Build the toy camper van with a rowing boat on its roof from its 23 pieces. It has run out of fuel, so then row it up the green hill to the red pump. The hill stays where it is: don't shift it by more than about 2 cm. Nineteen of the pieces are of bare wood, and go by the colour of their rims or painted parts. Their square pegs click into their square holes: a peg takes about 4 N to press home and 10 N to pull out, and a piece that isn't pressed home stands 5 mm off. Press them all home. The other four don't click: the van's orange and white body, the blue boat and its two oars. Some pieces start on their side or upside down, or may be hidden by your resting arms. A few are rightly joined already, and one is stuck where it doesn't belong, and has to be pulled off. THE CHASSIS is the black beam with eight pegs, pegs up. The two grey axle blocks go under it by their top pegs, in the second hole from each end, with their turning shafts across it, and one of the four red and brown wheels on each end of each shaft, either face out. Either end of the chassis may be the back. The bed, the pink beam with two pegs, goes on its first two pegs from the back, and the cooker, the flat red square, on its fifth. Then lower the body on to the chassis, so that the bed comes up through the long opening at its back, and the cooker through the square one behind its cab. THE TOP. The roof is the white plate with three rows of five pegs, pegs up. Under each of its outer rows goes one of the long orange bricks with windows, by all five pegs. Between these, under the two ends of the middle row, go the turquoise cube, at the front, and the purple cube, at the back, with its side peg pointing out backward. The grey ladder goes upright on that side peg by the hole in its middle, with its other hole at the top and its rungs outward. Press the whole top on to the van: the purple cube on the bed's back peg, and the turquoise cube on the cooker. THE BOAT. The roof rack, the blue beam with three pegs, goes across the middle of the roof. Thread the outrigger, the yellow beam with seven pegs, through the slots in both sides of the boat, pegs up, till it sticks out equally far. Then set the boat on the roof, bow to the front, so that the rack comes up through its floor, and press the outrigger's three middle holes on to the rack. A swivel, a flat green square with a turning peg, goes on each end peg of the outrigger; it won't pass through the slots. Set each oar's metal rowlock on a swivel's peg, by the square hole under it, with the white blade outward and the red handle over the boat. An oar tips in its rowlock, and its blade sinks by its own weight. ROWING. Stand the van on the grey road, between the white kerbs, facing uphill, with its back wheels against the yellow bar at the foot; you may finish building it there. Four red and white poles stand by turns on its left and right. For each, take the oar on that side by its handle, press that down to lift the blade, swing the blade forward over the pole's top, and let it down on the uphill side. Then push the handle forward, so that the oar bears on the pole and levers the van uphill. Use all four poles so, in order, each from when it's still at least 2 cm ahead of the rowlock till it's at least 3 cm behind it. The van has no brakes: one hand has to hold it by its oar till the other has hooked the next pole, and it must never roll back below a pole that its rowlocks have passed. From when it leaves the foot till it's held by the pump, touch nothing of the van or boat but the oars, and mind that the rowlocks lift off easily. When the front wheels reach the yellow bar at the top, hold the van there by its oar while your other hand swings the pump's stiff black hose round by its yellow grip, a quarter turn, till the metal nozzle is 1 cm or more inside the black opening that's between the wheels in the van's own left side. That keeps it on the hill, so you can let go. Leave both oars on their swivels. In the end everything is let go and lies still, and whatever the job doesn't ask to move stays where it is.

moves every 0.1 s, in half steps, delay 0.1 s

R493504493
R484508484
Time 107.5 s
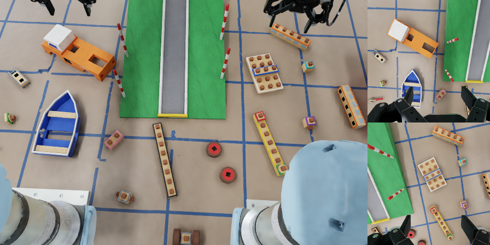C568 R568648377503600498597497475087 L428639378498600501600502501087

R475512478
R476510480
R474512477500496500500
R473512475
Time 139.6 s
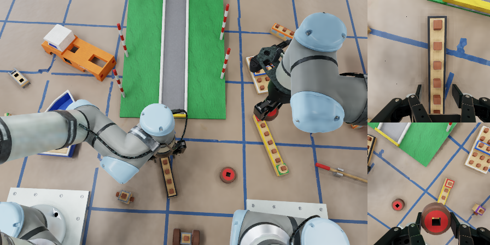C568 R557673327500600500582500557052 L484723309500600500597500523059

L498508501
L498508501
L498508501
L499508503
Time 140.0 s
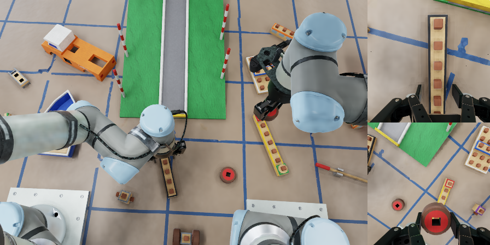C568 R557673327500600500582500557052 L484724309500600500597500523059

L501506502500498500460
L501504502500498500460
L500502500500498500460
hold
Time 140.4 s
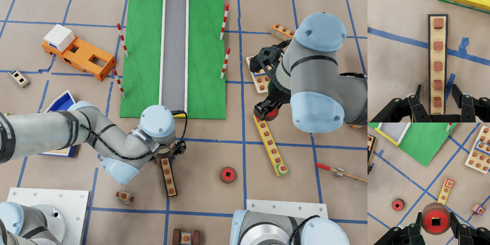C568 R557673327500600500582500557052 L484725309500600500597500523055

L498500501500500500460
L498500501500500500464
L498500501500500500468
L498500501500500500468
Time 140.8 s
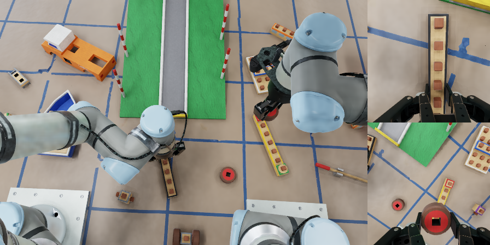C568 R557673327500600500582500557052 L484725309500600500597500524032

L500500500500500500468
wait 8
L500488500
L500476500
L500464500
L501464502
L498462494500506500490
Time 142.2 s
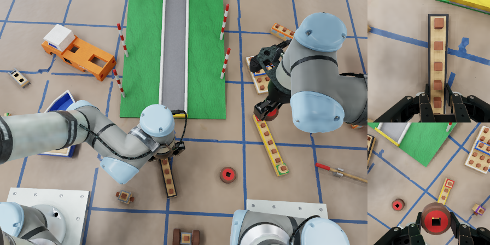C568 R557673327500600500582500557052 L484723308499600500597501524032

L498464487500510500490
L495462479500514500490
L495460475502516499490
L493460473502516499490
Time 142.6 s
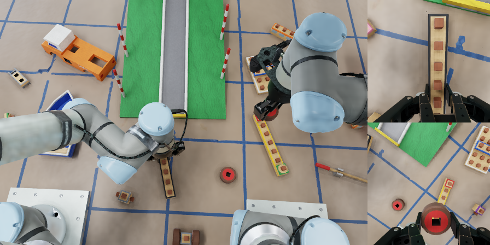C568 R557673327500600500582500557052 L484719307499600500598501520032

L493462473500516500490
L492466471500516500490
L492468467500518500490
L492470464500520500490
